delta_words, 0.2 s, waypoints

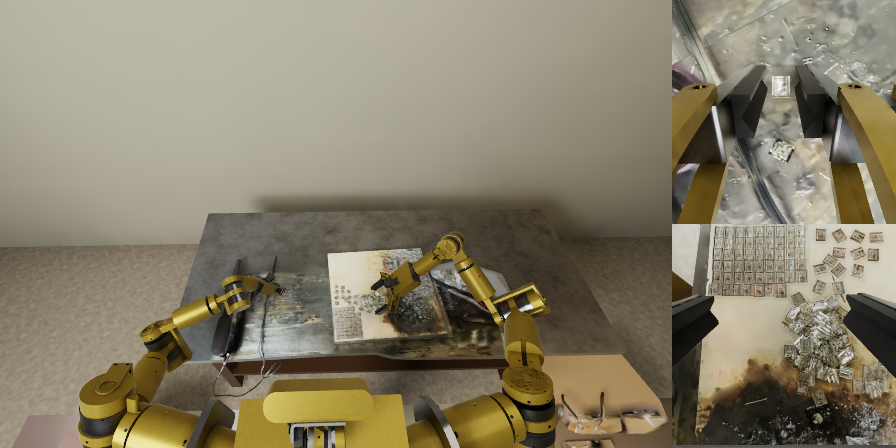R 154 1126 581, -53 85 -5, -9 0 100, 89. L -233 1236 700, 25 86 43, 87 -1 -50, 22. Camera 1255, 1 76 65, 100 -1 0

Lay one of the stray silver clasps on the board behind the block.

R tipaway 0 open 2 L down 3 away 1 tipaway 0 open 1
